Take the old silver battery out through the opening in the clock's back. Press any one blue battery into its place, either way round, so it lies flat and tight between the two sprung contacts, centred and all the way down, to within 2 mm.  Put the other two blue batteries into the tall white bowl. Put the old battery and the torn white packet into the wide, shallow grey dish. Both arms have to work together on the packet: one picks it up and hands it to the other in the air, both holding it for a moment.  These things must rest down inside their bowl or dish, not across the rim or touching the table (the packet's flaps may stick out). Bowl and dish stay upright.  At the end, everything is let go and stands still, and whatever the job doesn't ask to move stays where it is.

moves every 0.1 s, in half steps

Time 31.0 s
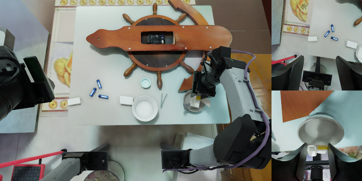C576 R574680287498600499598502480041 L438600278488574566599503514063

R512512500 L480430501532518510500
R512512498 L482436498529516508500
R510512499 L490438499529514508500
R508510497 L490446499525514509500
R506506499 L490448499525512507500
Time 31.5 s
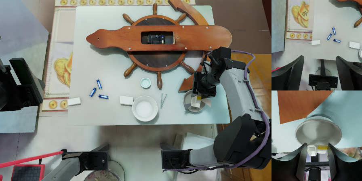C576 R575681287499600500598501481041 L435595277492570571600505507063

R504504499 L488446498525510507500
L490450499525510507500
L496456501523508507500
L499460504521506505500
L501462504521504505500
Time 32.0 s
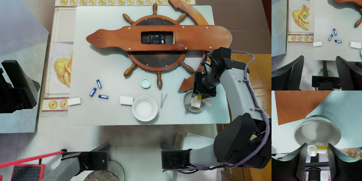C576 R576682287500600499598500481041 L433593277493568573600506504063

L499462504521502505500
L499462504521502503500
L499462504521502503500
L497462504521500503500
L497464504519500504500
